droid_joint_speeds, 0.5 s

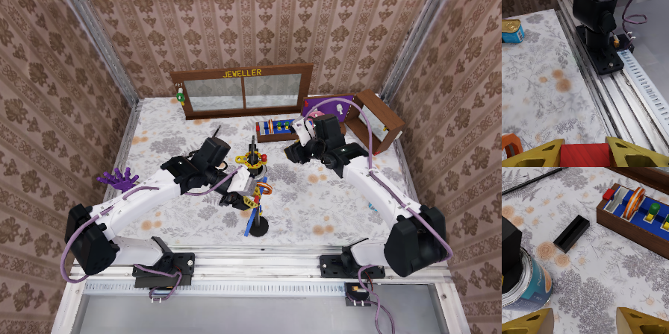R joints 21 75 60 -27 -15 -9, 335 -121 208, 55 51 -66, 64 -77 -5, 35. L joints -47 74 60 -39 51 46, 135 -1 233, -27 -83 -49, -95 30 0, 22. Camera -172 -22 947, 50 4 -86, 2 -100 -4

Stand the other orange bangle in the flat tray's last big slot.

[0.09, -0.59, -0.40, -0.08, -0.43, -0.32, 0.62, 0.00, 0.00, 0.00, 0.00, 0.00, 0.00, 1.00]
